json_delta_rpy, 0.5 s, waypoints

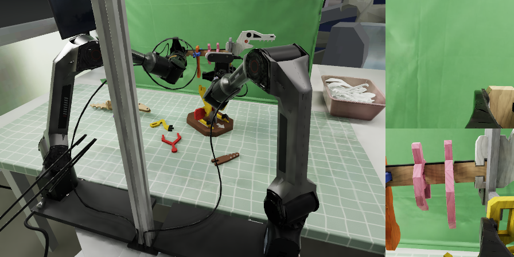R 457 -73 244, 100 5 4, 5 -100 5, 25. L 518 127 265, 96 27 -3, 0 10 100, 24. Camera -390 -207 531, 81 25 -54, 29 -96 0

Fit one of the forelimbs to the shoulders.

{"right": {"position": {"x": 8.1, "y": -0.8, "z": -0.8}, "rotation": {"roll": -0.5, "pitch": -0.2, "yaw": -0.4}, "grip": 0.00}, "left": {"grip": 0.00}}
